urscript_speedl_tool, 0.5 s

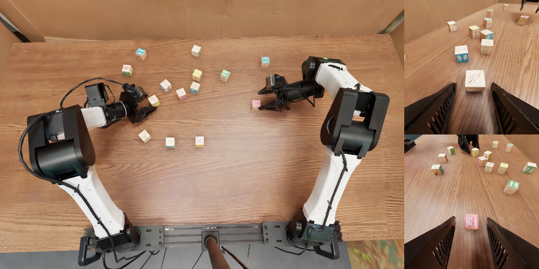R 213 732 380, -82 57 1, 2 0 100, 55. L -196 767 390, 71 49 51, 58 1 -82, 56. Camera 790, 0 95 32, 100 0 0

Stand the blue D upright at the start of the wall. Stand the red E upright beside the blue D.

speedl(in_tool([0.000, 0.000, 0.000, 0.00, 0.00, 0.00]), a=5) # right
rq_move(103) # right
speedl(in_tool([-0.001, -0.001, -0.002, 0.00, 0.00, 0.00]), a=5) # left
rq_move(114) # left
